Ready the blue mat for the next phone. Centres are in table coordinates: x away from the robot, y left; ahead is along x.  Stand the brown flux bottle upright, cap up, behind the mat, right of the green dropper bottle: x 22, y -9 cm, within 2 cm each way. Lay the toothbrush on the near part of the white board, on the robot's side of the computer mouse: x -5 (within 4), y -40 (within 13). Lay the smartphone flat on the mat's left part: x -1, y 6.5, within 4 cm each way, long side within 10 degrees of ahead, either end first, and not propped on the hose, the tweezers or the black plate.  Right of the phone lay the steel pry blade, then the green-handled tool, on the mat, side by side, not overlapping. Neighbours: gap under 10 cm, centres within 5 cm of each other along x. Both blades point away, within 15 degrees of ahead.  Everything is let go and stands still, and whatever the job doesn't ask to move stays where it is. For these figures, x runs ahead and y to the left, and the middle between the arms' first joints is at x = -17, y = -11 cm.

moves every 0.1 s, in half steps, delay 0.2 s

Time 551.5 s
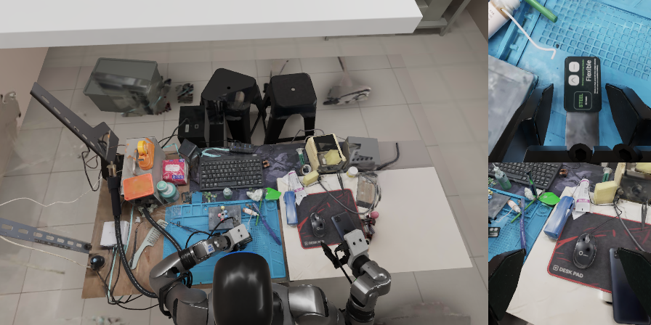C564 R565710288462559572590505543082e569707227 L496759294555579526544500410048e437712260

L504510497
L502512497
L501512494
L498516492
L500500500500500500500
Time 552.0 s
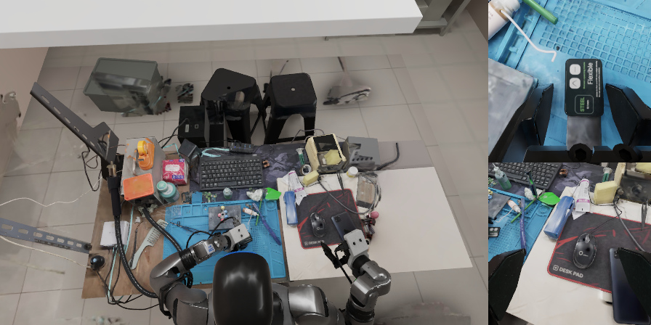C564 R565710288462559572590505543082e569707227 L497759294556578527543500410048e437712259

hold
hold
hold
hold
hold
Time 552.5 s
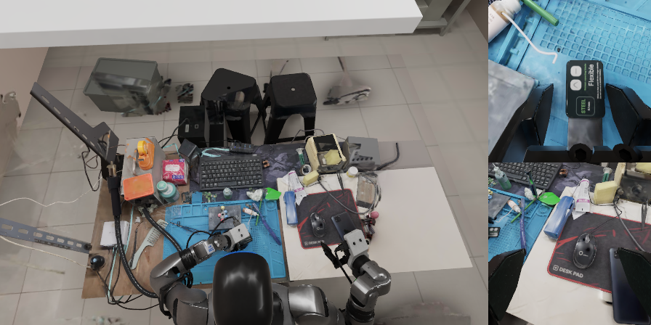C564 R565710288462559572590505543082e569707227 L497759295557578527543500410048e437712259

L501504498
L501506498
L501506498500500500460
L501506498500500500460
L498506499500500500466
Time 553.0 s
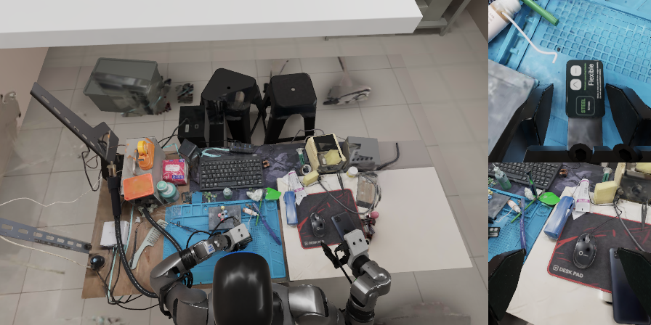C564 R565710288462559572590505543082e569707227 L497759295557578527543500410041e437713259

L498506499500500500467
L498506499499500502467
L497506498
L497506498
L498506499
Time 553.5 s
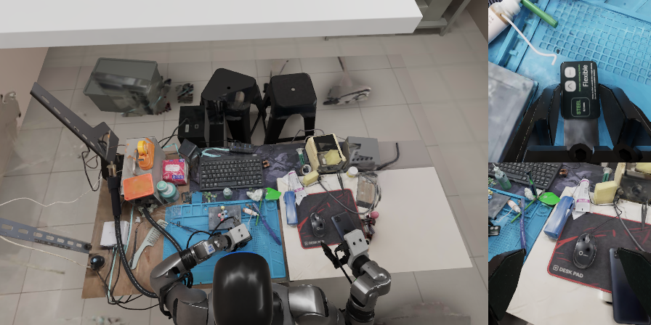C564 R565710288462559572590505543082e569707227 L497759295557577527543500410034e437712260

L497506498
L497506498
L497506496
L497506498
L497506498
L497506498
L497506498
L497506498
L497506496
L497482496
L497460496498500503490
L497450489496510503490
L499448486498520499490
L495466479498540499490
L499476477499556497490
L498488474502566497490
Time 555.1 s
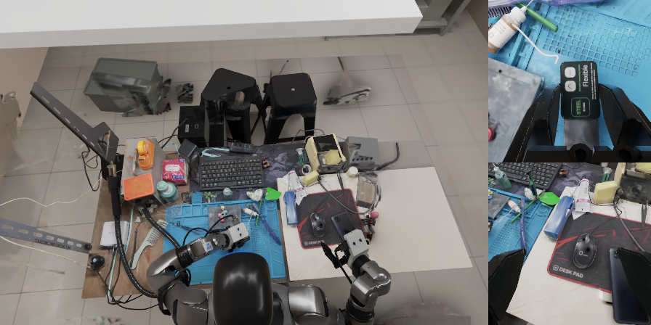C564 R565710288462559572590505543082e569707227 L495752293556580522536500407034e435708262

L493496471499568497490
L491498467499568497490
L488498468501568498490
L485498469501568498490
L484498471501568498490e509504509
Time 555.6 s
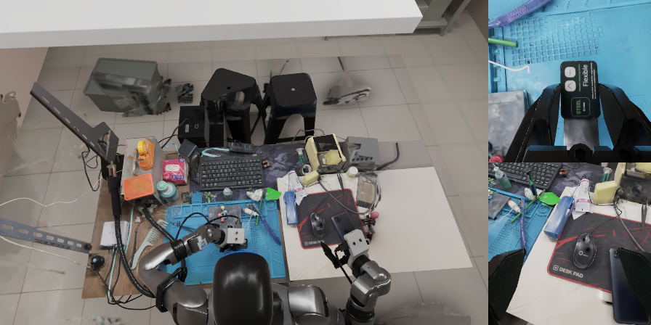C564 R565710288462559572590505543082e569707227 L493750287560579489484498401034e432701265

L484500471501568498490e513508509
L485498473504568497490
L483496477504568497490
L483496472501568498490
L481498471501568498490
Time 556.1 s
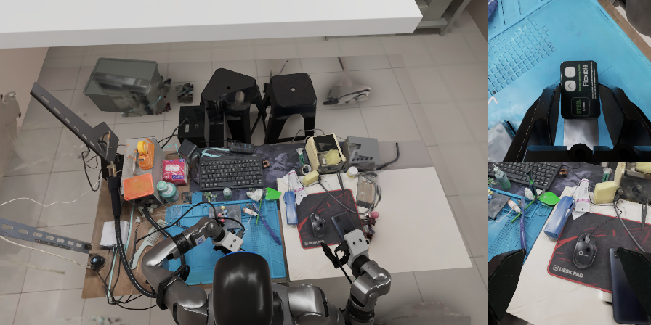C564 R565710288462559572590505543082e569707227 L489750280547579461438498422034e435701268

L479498472501568498490
L481500473501568498490
L481500476501568498490
L482502479501566498490
L482506483501564498490
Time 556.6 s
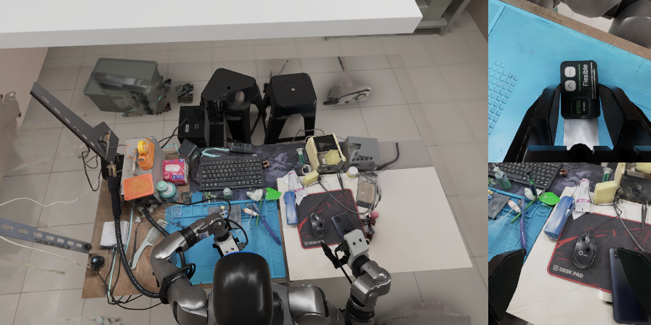C564 R565710288462559572590505543082e569707227 L486751274525579443409498458034e440701273

L484518484501548498490e530494521
L484530487501532498490e521494516
L488534489500516500490
L495534493498508499490
L500518500
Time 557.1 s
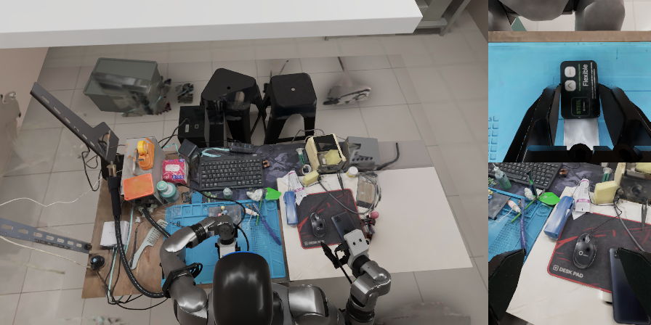C564 R565710288462559572590505543082e569707227 L483754270503579438400498494034e446702276

L501506503e506494506
hold
hold
L503498499
L503496502
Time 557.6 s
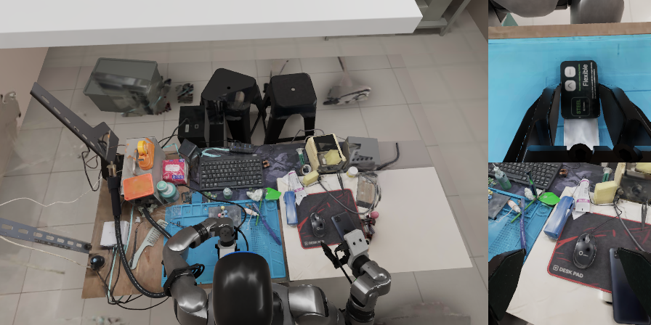C564 R565710288462559572590505543082e569707227 L482758270501579438400498496034e448703277

L503496502
L503498502
L503498502
L503498502
L502496501
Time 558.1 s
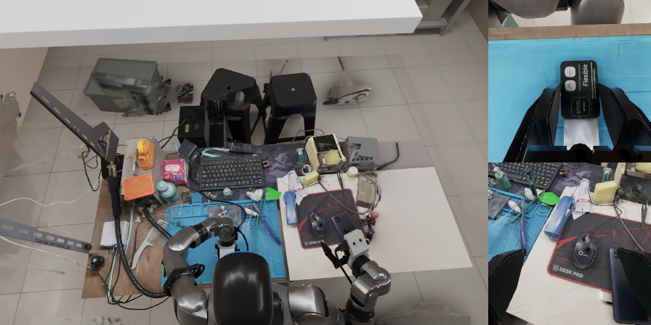C564 R565710288462559572590505543082e569707227 L482758270501578438400498496034e448703277

L502496501
L502496501
L502496501
L502498501
L502498501
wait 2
L502502501
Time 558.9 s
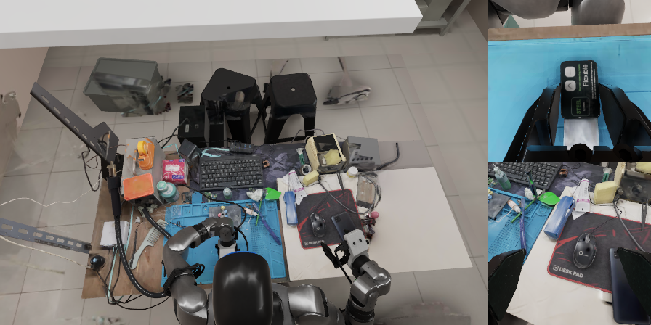C564 R565710288462559572590505543082e569707227 L482758270501578438400499496034e448702277

L502504501
L502508501
L500508500e507490508
L498510499e506488510
L497510498
L500510496
L501508498
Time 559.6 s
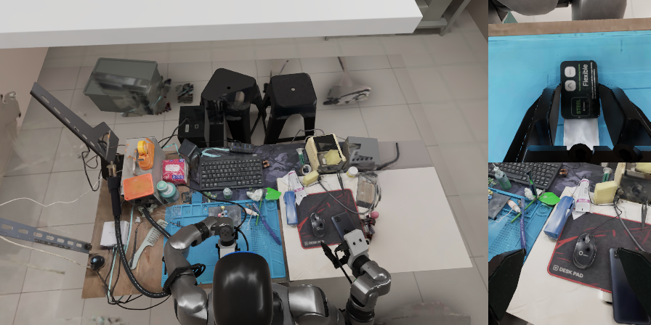C564 R565710288462559572590505543082e569707227 L482759270502579438400499496034e449701278

L500500500
hold
hold
hold
hold
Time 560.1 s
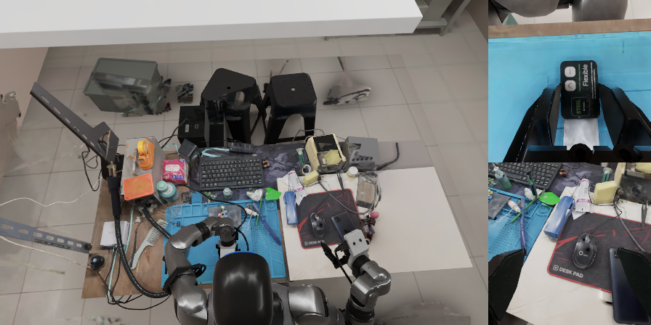C564 R565710288462559572590505543082e569707227 L483759270502578438400499496034e450701278

L499502502500500500514
L499502502500500500514
L499502502500500500512
hold
hold
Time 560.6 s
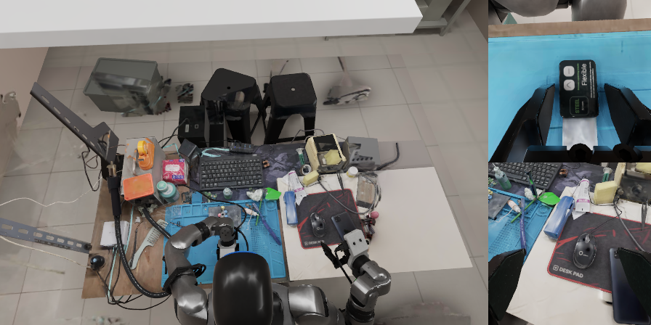C564 R565710288462559572590505543082e569707227 L482759270502578438400499496047e450701278

hold
hold
R483512506498498499460 L501476498
R465526513497498498460 L500452500
R439546523492496493467 L481432501503488502500
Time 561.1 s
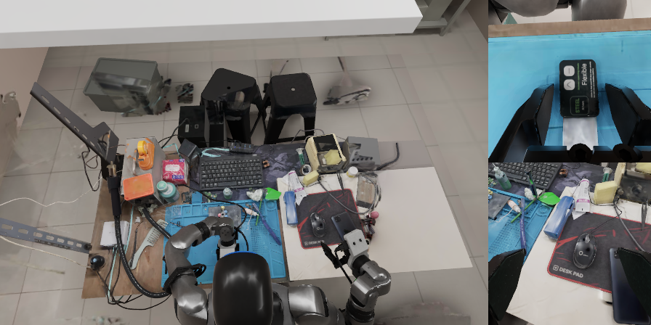C564 R564711288462559571590505544067e568708227 L482759270502579438400499495047e447699278

R422558530489494491485 L461428504506476506500
R408568534487492491495 L437442506511460509500
R397572530485488494500 L429458509513452509500
R387572527484486496500 L419470515515446510500
R391574527487486495500 L417472518517446511500
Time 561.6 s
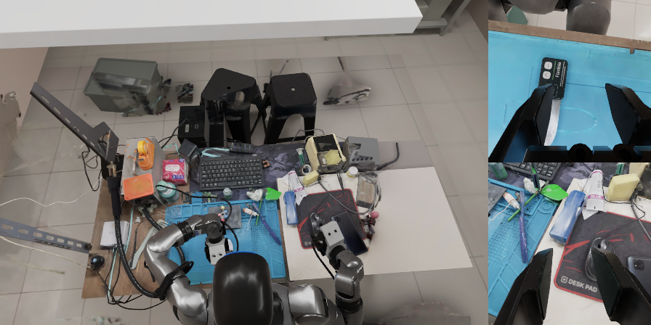C564 R549723295464566566589502546034e566712234 L470746272510583445404493471047e435688272

R397578525484488491500 L416472520518446512500
R401580525483490490500 L415472522518446512500
R405576527483490489500 L412474522518444512500
R409576525486490488500 L410474523518442512500
R433572518490492490500e480506528 L407474524517442514500
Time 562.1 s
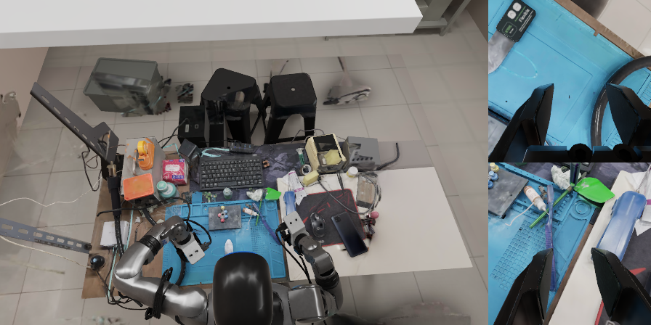C564 R526738303462573557585503553034e560718246 L450741276521591464427489432047e424679257

R454568513495494493500e501498510 L406474526517442514500
R470554504498494499500 L409476525517444514500
R477538504503496504500 L409476525517444514500
R489524503 L422478521517452511500
R489514503 L433480518515460510500
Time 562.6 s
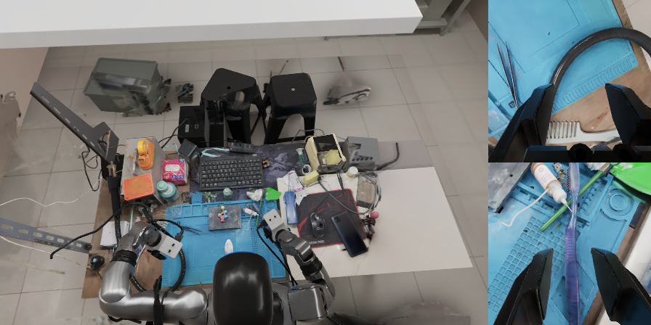C564 R518751305465579551584501555034e556720250 L431736280521596483461492408047e421674246

R491504504 L451484514510470508500
R494498503 L462486511508478507500
R494496503 L477490505505486503500
R494494503 L487494502503494502500
R494494503 L495496502
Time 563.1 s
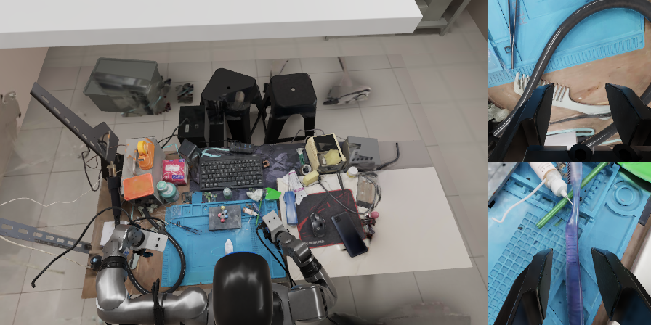C564 R518755305465578552584501555034e557719249 L420733283518598495484497401047e421673243

R494494503 L495496502
R494494503 L496496500
R492494502 L496496500
R492494502 L496496500
R494494503 L496496500
R494492503 L496496500
R494492503 L496496500
R494494503 L496496500
R494492503
R494492503
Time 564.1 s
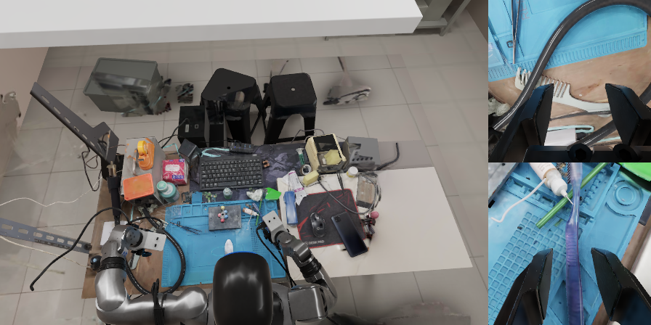C564 R518755305465578552584501555034e557719249 L419733283517598496486499401047e421673243

R494492503
R492492502
R494492503
R494494503
R494494503
R494494503
R494494503
R494494503
R494494503
R495494502
R495496502
R497498501
hold
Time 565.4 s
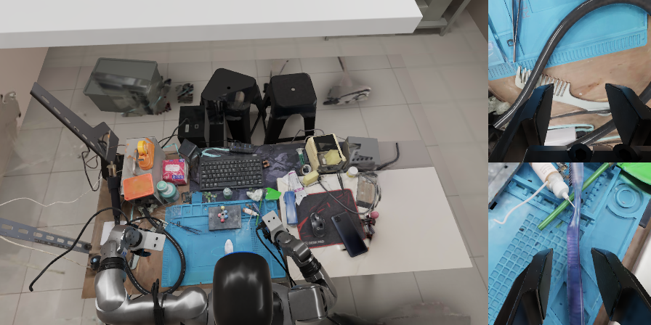C564 R517755305464578552583501555034e557719249 L419733283517598497486499401047e421673243

hold
R498500503
R497502505
R499504506
R499506506
R499504506
R500506504
R499506502
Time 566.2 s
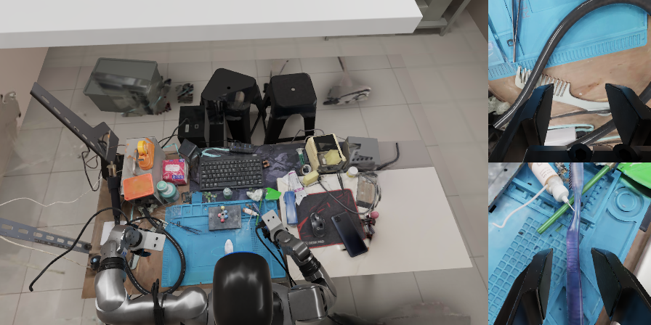C564 R517755307464577552583501556034e557719250 L419733283517598497486499401047e421673243

R499508502
R500508500
R500510500
R500510500
R501512498
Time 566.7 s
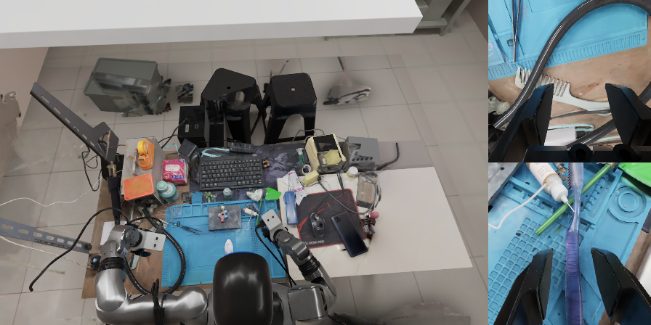C564 R516756307464577553583501556034e557719250 L419733283517598497486499401047e421673243

R501510498
R502510497
R502512497
R501512498
R503512499
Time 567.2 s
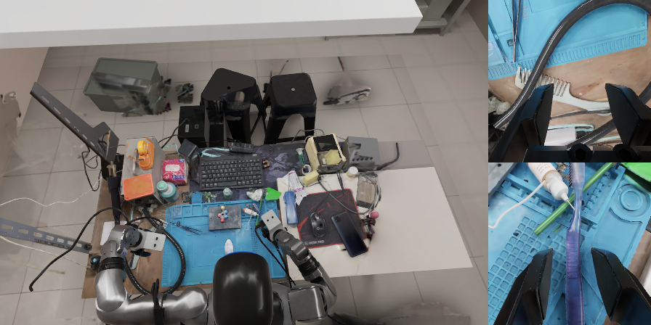C564 R516758307464577553583501556034e557719250 L419733283517598497486499401047e421673243

R503512499
R503510499
R504512497
R503512495
R500500500500500500500
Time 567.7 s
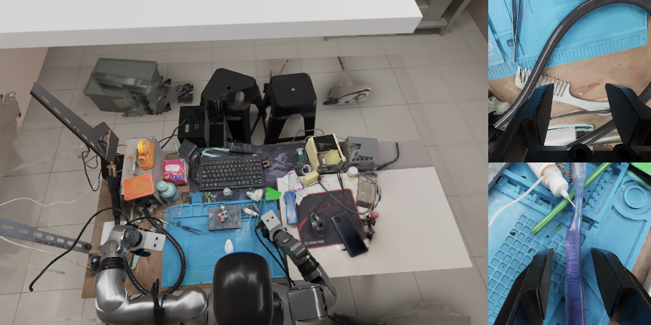C564 R516759308464576553583501556034e556719250 L419733283517598497486499401047e421673243

R500500500
hold
hold
hold
hold
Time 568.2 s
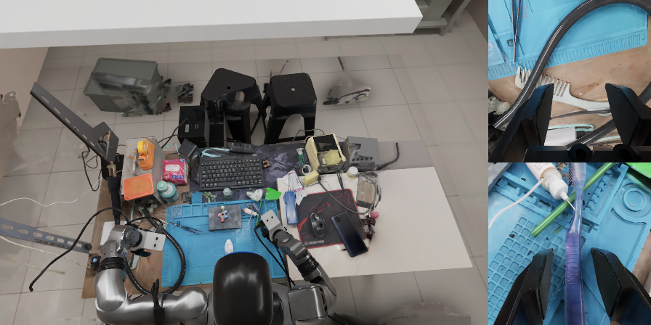C564 R516759308463576554583500556034e556719250 L419733283517598497486499401047e421673243

R503498499496502500500
R503498499496502500466
R500500500497500501466
R496498500499500502481
R497500501500500500487
R497500501500500500487
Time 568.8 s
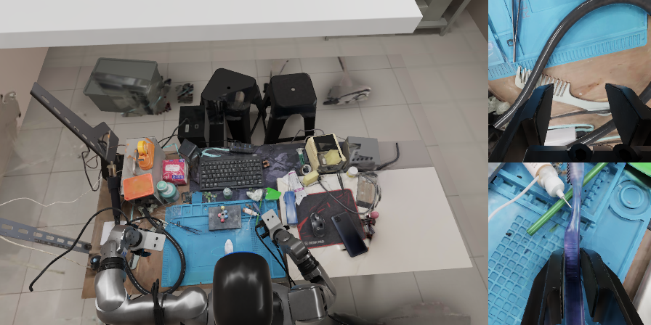C564 R517759308465577553583501555013e556719250 L419733283517598497486499401047e421673243

R497500501500500500487
hold
hold
hold
hold
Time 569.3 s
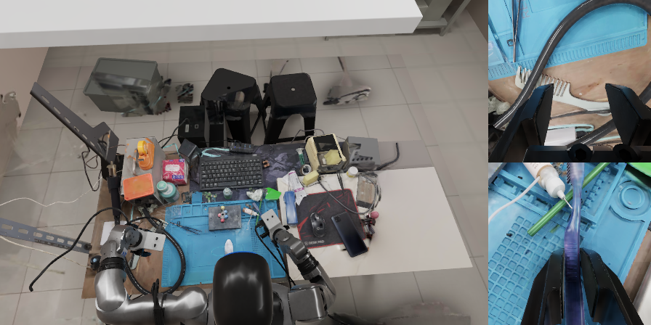C564 R517759308465578552583501555013e556719251 L419733283517598497486499401047e421673243

R498474499
R498450499
R507426495
R516420488
R545438463500482500490
R568458444500464500490
R585478428502452501490
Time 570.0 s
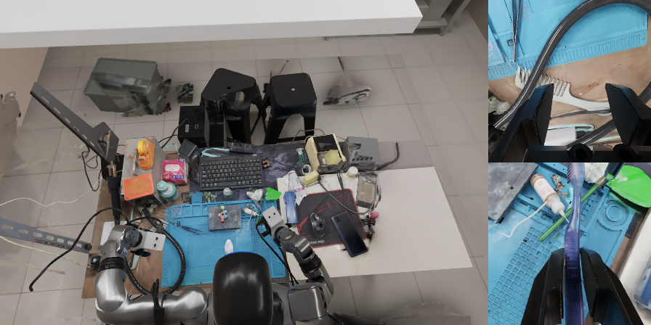C564 R518747307463577552582501557013e557717251 L419733283517598497486499401047e421673243

R575482427504448509490
R581482433509448509490
R589482442512448507490
R597484444514446503490
R604488441513446501490
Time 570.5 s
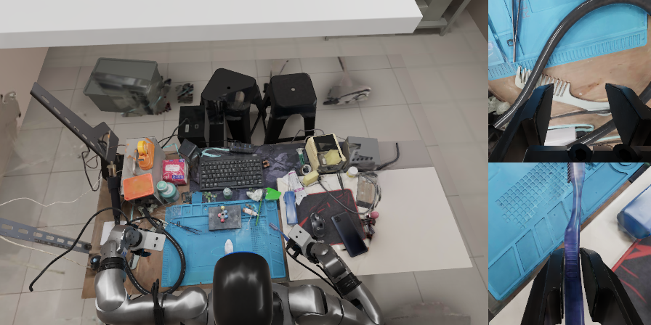C564 R539746287448579533560506580013e577697234 L419733283517598497486499401047e421673243

R605494435511446497490
R609500428507448495490
R585526442503462495490
R562548454500476496490
R533550470497490496490
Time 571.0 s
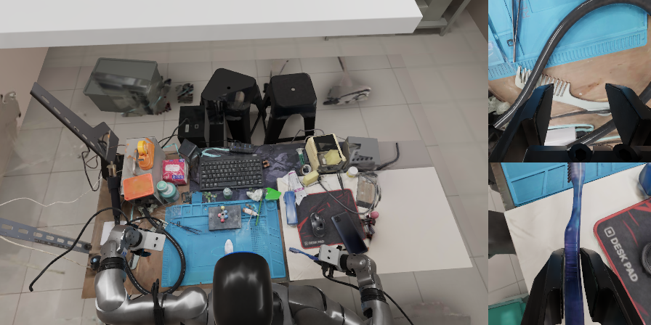C564 R559745273437576516525501597013e578690226 L419733283517598497486499401047e421673243

R521542475495496497490
R513522484
R510510490
R510504490
R511500492
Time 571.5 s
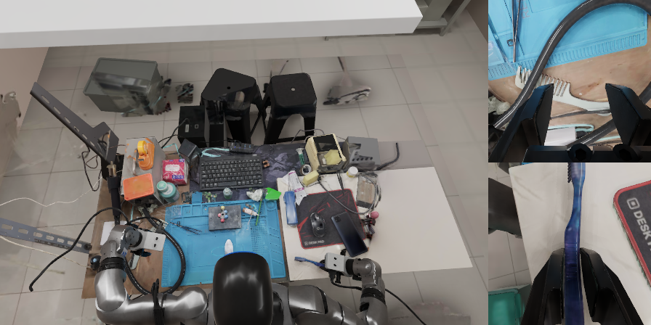C564 R564753270435576511517501599013e576697229 L419733283517598497486499401047e421673243

R511500492
R510500494
R509500496
R508500493
R508500493
R507500495
R509498496
R507500495
R507500495
R509500496
R507500495
R507500495
R507500495
R509498496
R510500494
R509500496
R509500496
R508500493
R508500493
R509498496
R509498496
R509502496
R507504495
R508508493
R508506493
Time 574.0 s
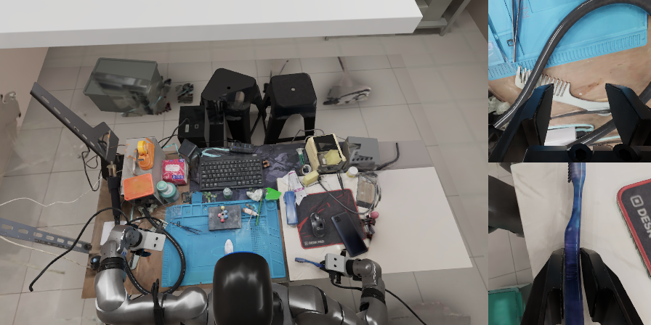C564 R564754269435576510517501599013e576697229 L419733283517598497486499401047e421673243

R510508494
R510508494
R510508494e504492505
R500500500500500500490
R500500500
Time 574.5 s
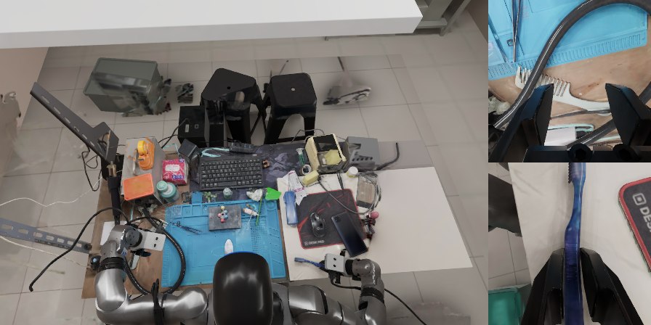C564 R564755270436576510516500599013e576698230 L419733283517598497486499401047e421673243

hold
R505500498
R506500497
R506500497
R507500495499502497519
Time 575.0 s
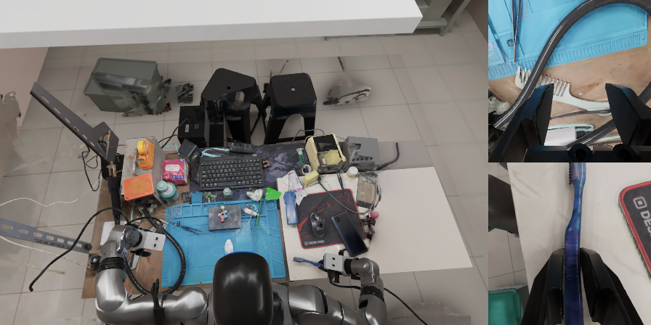C564 R563755270435575510515500599013e576697231 L419733283517598497486499401047e421673243

R509500496499502497519
R509500496498502499514
R509500496
R508500493
R507498495
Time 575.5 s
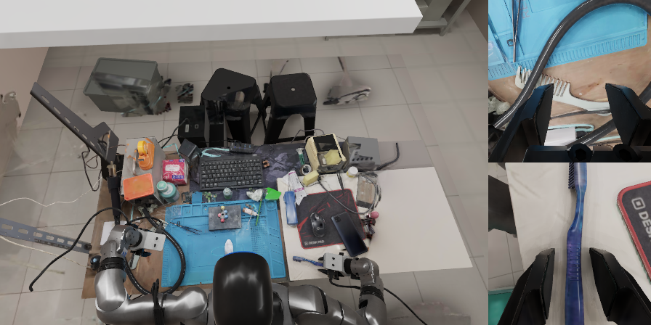C564 R563755270435575510515500599031e576697231 L419733283517598497486499401047e421673243

R507498495
R506474497497504496500
R505448498497506496500
R479434525497510496500
R450432557501512498500
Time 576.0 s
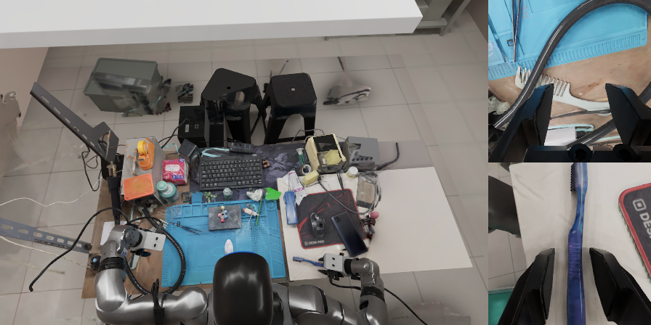C564 R563753269435576509515501599031e577696231 L419733283517598497486499401047e421673243

R422454575500514500500
R410476580500516500500
R404492582497516501500
R406500574494516499500
R409506569492516498500
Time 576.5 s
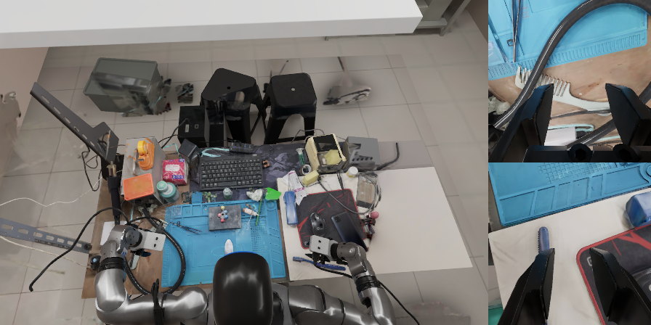C564 R548742284436575516523498597031e579689235 L419733283517598497486499401047e421673243

R411510563489516499500
R412512563489516499500
R416512565490516497500
R418514566491516495500
R423514569492516493500
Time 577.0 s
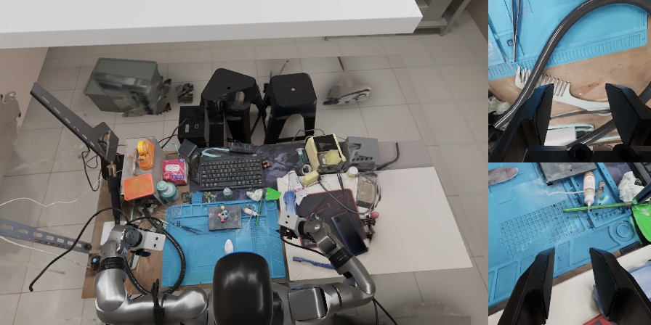C564 R524740303436573522531499595031e574700254 L419733283517598497486499401047e421673243

R441528561494514494500
R462540552497514494500e439526540
R489546533498510495500
R505540521500506496500
R511530513
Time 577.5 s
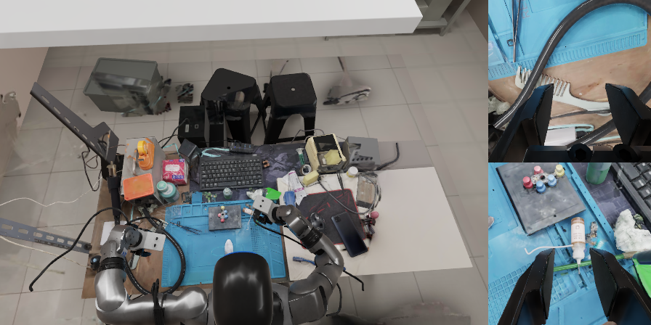C564 R506745315437574523538504592031e560707270 L419733283517598497486499401047e421673243

R505524507
R503512506
R503502506
R503498506
R503498506
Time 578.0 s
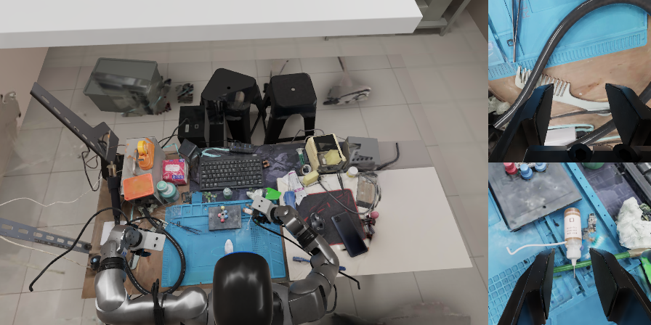C564 R506751317439576523539503592031e558709270 L419733283517598497486499401047e421673243

R503498506
R503496506
R504496505
R502496505
R503496506
R503496506
R503496506
R503496506
R503496506
R504496505
R503496504
R501496503
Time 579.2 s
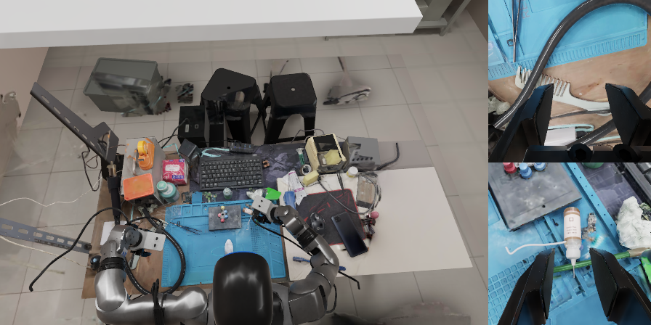C564 R506751317439576524540503592031e557710270 L419733283517598497486499401047e421673243

hold
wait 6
R495510504
R490522506503498499500
R490528506
R492526502
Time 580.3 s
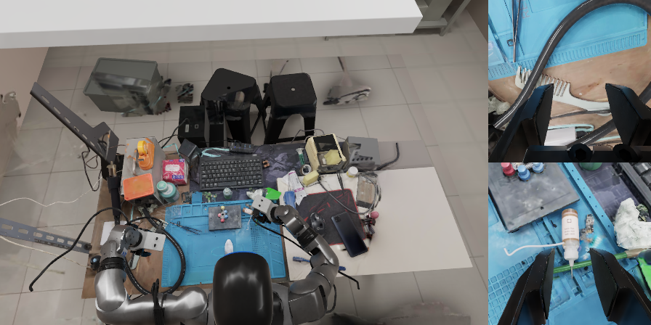C564 R506751317439575524540503592031e557710270 L419733283517598497486499401047e421673243

R497520501
R496518500
R497516498
R497514496
R497510496
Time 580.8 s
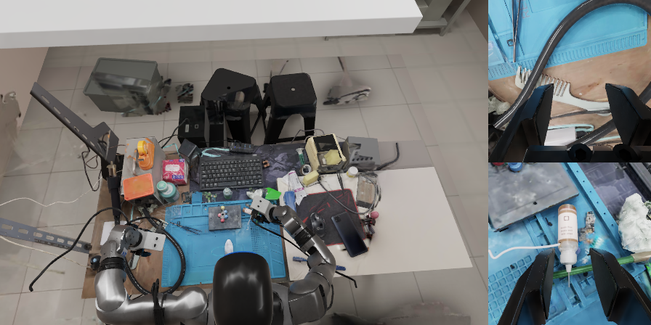C564 R505756318439575525539501592031e555711270 L419733283517598497486499401047e421673243

R496508495
R497506494497500501468
R497504494497500501468
R497504494497500501483
R497504496497500501486
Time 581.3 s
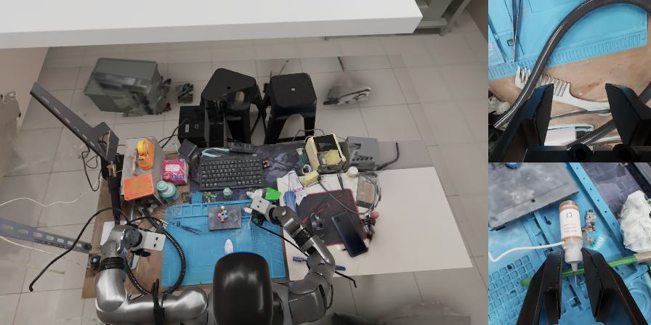C564 R505756319439575525539501592014e555711270 L419733283517598497486499401047e421673243

R497504496497500501486
R497504496497500501486
R497504496
R497504496
R497504496
R497504496
R497506496
R499504497
R499504497
R500504496
R502504497
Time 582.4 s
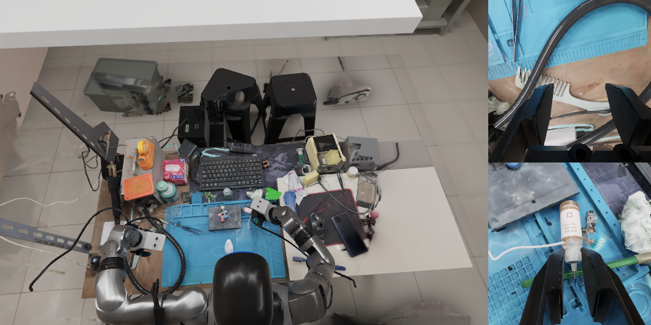C564 R505756319439575525539501592014e555711270 L419733283517598497486499401047e421673243

R500504496
R499504497
R502504497
R500504496
R499504497
R502504497
R500504496
R500504496
R501504498
R500504496
R500504496
R501504498
R500504496
R500504496
R500504496
R500504496
R492482489
R482462483
R471442486506490494490
R468438496511484488490
R473454503520470477490
R483476502525462468490
R490488506528456463490
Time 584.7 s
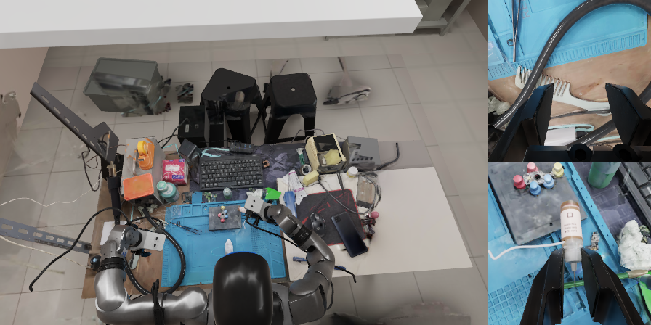C564 R500747317441577524533496594014e554708273 L419733283517598497486499401047e421673243

R491492509528454463490
R489492512528454463490
R493494517530456462490
R494494519530456462490
R491494520530454462490
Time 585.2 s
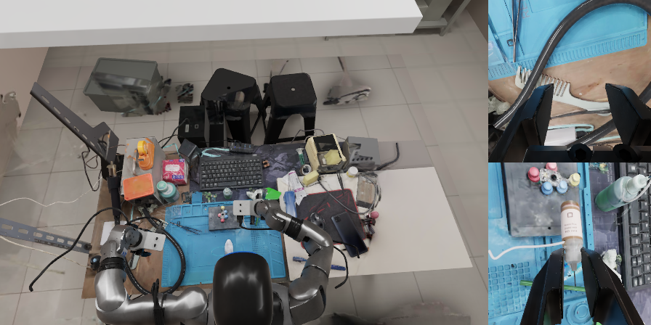C564 R496743319457587523492470595014e551699282 L419733283517598497486499401047e421673243

R492496523530454462490
R490496522530454462490
R494496524530454462490
R493496526530454462490
R493498528530454462490
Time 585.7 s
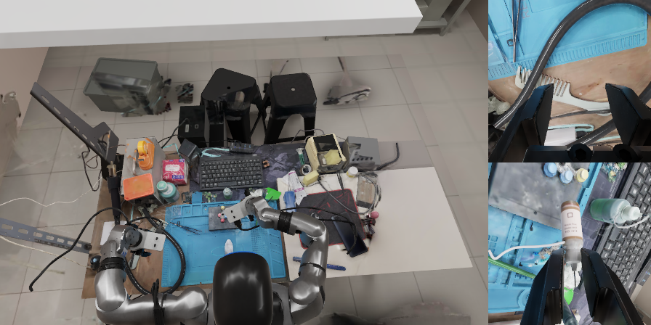C564 R494742323471591530454460579014e546692287 L419733283517598497486499401047e421673243

R495498529530456462490
R497498530530456462490
R497498530530454462490
R498500533530454462490e477492504
R499502536532454463490e478496502
